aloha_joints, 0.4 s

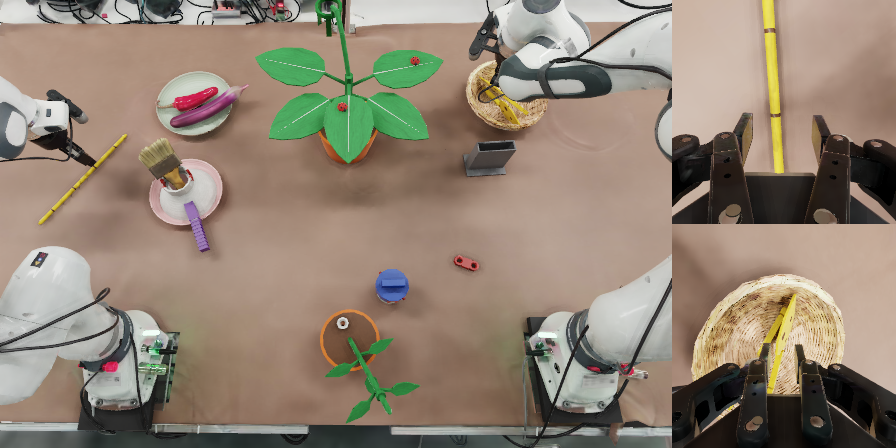R joints 0 27 12 -107 -32 146 -24, 690 -419 133, 29 -17 -94, 82 -47 34, 24. L joints 77 25 -51 -136 28 152 41, 473 714 65, 8 -9 -99, -60 -80 2, 46. Camera -84 17 1053, 35 1 -94, 0 -100 -1
[1.343, 0.430, -0.890, -2.370, 0.494, 2.648, 0.720, 0.53, -0.006, 0.479, 0.202, -1.873, -0.563, 2.545, -0.424, 0.28]

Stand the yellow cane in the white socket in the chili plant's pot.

[1.339, 0.377, -0.864, -2.393, 0.487, 2.659, 0.685, 0.53, -0.006, 0.479, 0.202, -1.873, -0.563, 2.545, -0.424, 0.27]
